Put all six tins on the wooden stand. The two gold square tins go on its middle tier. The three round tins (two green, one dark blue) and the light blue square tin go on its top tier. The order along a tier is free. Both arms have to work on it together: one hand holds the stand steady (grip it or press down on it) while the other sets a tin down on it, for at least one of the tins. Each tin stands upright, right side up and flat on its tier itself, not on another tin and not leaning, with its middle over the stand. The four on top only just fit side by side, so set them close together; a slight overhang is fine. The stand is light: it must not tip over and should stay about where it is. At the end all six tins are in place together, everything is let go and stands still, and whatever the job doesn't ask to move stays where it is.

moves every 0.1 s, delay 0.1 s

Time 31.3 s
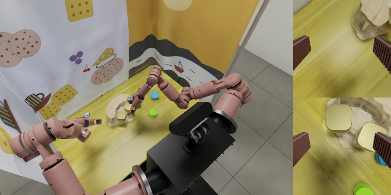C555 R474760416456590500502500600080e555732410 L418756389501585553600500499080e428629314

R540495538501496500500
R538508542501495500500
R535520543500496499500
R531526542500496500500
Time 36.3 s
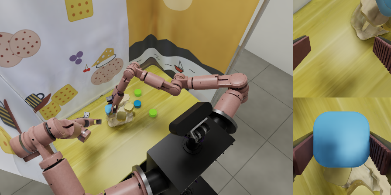C555 R440763410457590488472500596058e538700409 L418756389501585553600500499080e428629314

R501504499
hold
hold
hold
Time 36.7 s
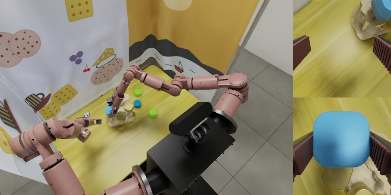C555 R440764410458590488473500596058e538701409 L418756389501585553600500499080e428629314

R500510500
R500520498
R501520498
R500515499e500500501
R500509500e499498501
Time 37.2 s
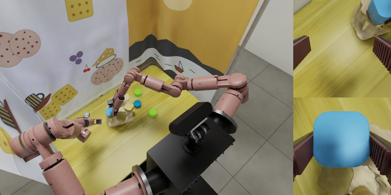C555 R440772409458590488473500596058e539703409 L418756389501585553600500499080e428629314

R501505500
R500502500500500499514
R500502500500500499514e499495500
R500500499500500500511
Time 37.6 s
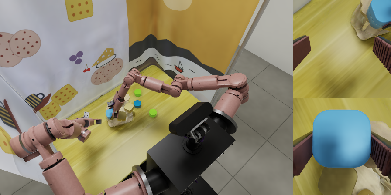C555 R440773409459590487472501596068e539703409 L418756389501585553600500499080e428629314

hold
hold
hold
hold
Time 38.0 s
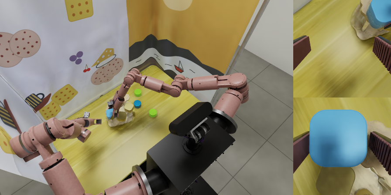C555 R440773410458590488473500596070e540706409 L418756389501585553600500499080e428629314

R509491503
R518483505
R535488511500499501500
R551495515500499502500
R558508517500499503511
